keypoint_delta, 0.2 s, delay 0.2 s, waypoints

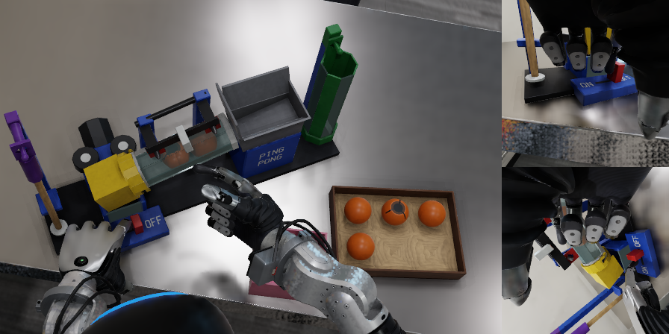R 5 696 328, -80 -51 32, 15 -69 -71, 63, tips 3 -62 140, 3 -149 137, 15 -88 86, 26 -93 78, 38 -100 70. L -98 837 280, 38 92 11, -8 -8 99, 70, tips -4 61 132, -4 155 130, 11 95 81, 26 99 78, 41 103 69. Camera 865, 8 89 46, 100 -9 0

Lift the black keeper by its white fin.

R486484523501498498500503506t500500500i500500500 L476478458502500497502499506t500500500i500500500
